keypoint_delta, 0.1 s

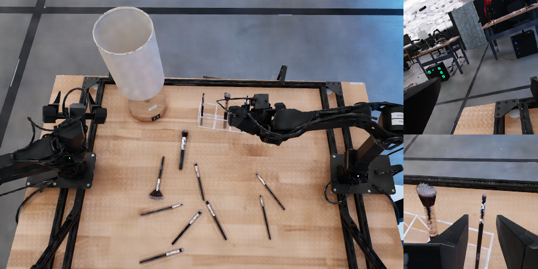R 167 884 521, -15 54 83, 99 8 13, 23. L -393 833 522, -21 1 98, 90 39 19, 80. Camera 1025, 1 91 42, 100 -1 0

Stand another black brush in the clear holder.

R502488492495500499504501500 L500500500
